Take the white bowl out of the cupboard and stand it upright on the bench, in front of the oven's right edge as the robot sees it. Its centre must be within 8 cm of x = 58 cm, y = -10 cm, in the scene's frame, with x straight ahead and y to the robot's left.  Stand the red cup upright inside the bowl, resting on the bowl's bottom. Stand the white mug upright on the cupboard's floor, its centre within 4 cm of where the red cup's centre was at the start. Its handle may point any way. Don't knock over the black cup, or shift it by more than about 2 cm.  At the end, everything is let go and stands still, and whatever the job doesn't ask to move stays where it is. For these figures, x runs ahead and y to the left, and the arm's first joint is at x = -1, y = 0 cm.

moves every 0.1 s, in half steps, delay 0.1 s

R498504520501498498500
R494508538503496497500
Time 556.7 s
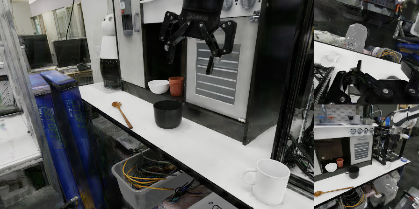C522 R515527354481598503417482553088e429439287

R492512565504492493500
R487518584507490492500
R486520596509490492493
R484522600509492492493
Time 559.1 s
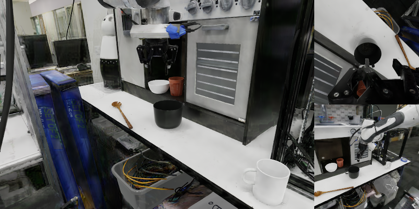C522 R499543430502598521402498518058e441443318

R489518604509492490495
R491518604508494490500
R489518604508494490495
R491518604508492490500
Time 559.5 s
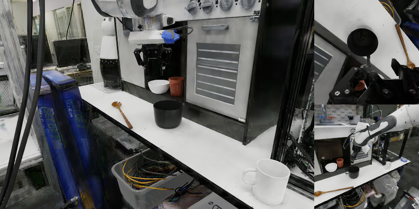C522 R496547444504597525401501513052e443447326

R491520606508492488495
R491520604508492488500
R491520606508494488495
R491520606508494490500
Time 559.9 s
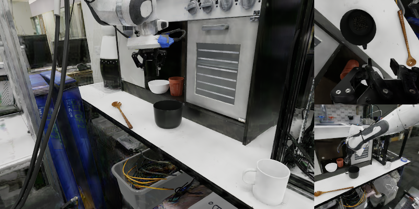C522 R492550457507595529400505508047e444451334

R491520606508494490500
R491520606508494490500
R490522608510494489495
R490522608510494489495
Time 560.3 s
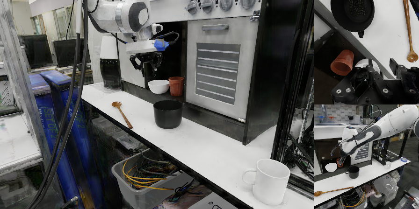C522 R489553470509594533400509504044e445457343

R489522606509494490494
R491518598508494490500
R496512583507496492500
R499510573507498492500
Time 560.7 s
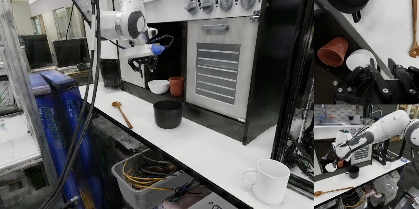C522 R485557483511592536401512500037e445464351

R502506564506498494500
R503504556506500494500
R505504550504500493500
R505502542504500493500
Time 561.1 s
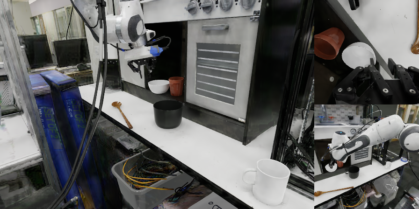C522 R484559490512592538401514498037e445469355

R505502537504500495500
R504500533504500495500
R505500531504500495500
R505500531504500495500
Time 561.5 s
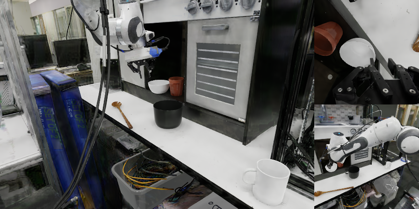C522 R483560494513591540401515497037e445472358

R506500527504500495500
R507500523
R507498517
R508496515
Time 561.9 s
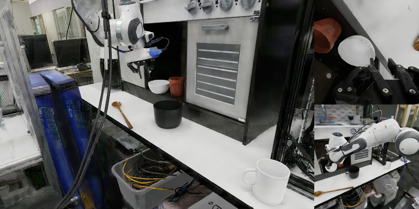C522 R483560496513591540401515497037e445474359

R508494513
R506494513
R505496510
R504500508
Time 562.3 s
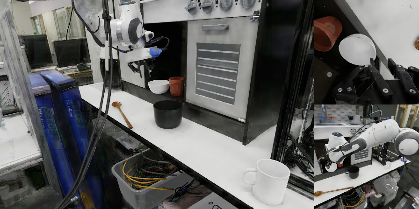C522 R483560497514590541401516497037e445475359

R503502503
hold
hold
hold
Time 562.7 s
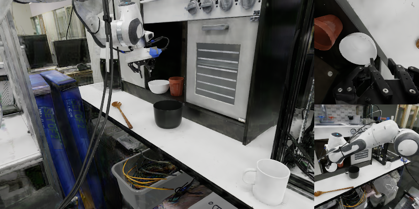C522 R484560498514590541402517497037e445475360

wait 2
R506512502
R513524506
R514542515
R516554522
R516560528
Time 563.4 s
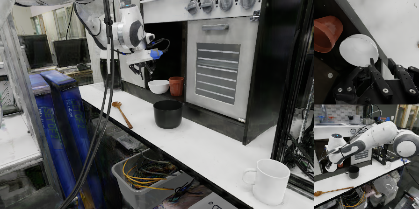C522 R485563498515590541402517498037e446478361

R515562532
R514550530
R512538527
R510520520
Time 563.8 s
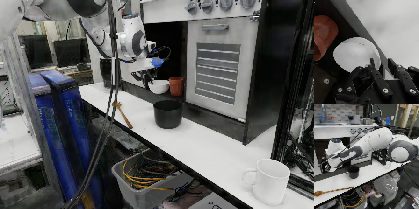C522 R486572501515590540402517498037e447484365

R508508513
R508500509500500500463
R505498504500500500463
R504498501499500502466
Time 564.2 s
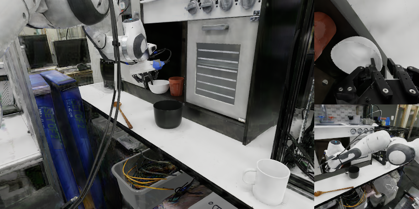C522 R487574503515590541402518498024e447488366

R503500499499500502476
R503502499499500502485
R503502499497500501495
R501502498497500501495
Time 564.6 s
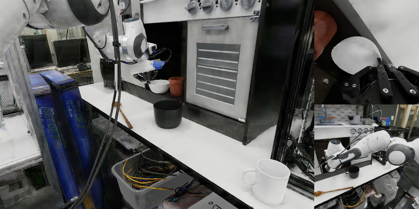C522 R487574504515590542402518498005e447488366

R501502496497500501495
R501502496
R501502496
hold
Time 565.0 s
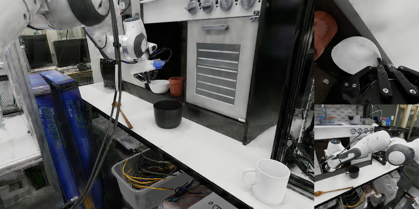C522 R488574504515590541402518498005e447488366

hold
R493492502
R490482505
R486466506
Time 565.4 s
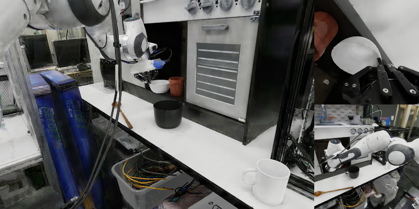C522 R488574503515590540402518498005e448488366

R479452506
R479450506
R479454500
R482464496
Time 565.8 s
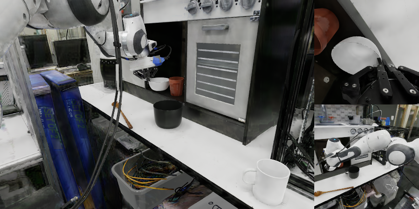C522 R487569504515590540402518498005e447488366

R485474495
R487480494
R487484494
R489486494
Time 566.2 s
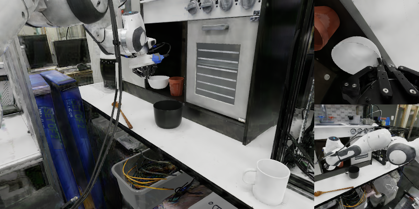C522 R486568505515590541402518497005e447487366

R492490493
R494494492
R498498493
R502502494
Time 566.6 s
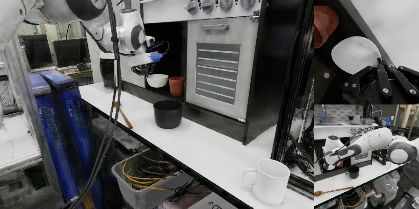C522 R485566504515590541402517498004e446485365

hold
hold
R503500503
R503498503
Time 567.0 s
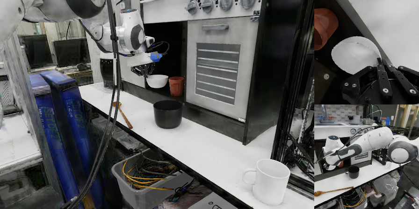C522 R485566503515590540402517498004e446484365

R503498503
R503498503
R503498503
R503500503
R503500505
R503500503
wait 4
R487494487
R476486476
R461476452500498500496
R449466431
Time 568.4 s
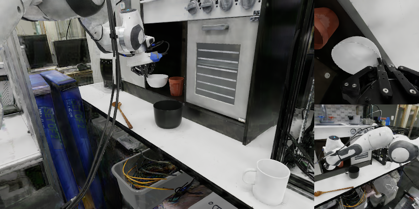C522 R484565503515590541402517498004e446482364

R449462412
R452460396
R466466386
R476470379
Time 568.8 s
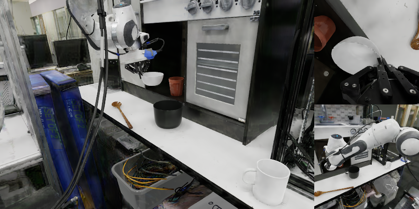C522 R478560495514589542401517497004e443472358

R492478375
R503484375496504499496
R516490379
R525494384498506499496
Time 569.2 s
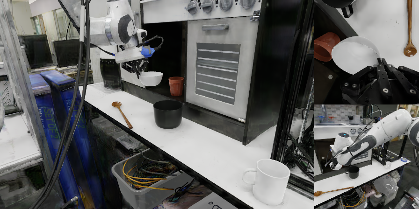C522 R477557481515590541401517498004e441460348

R535496392500506500496
R542500398500508500496
R545502405500508500496
R548504410498506499496
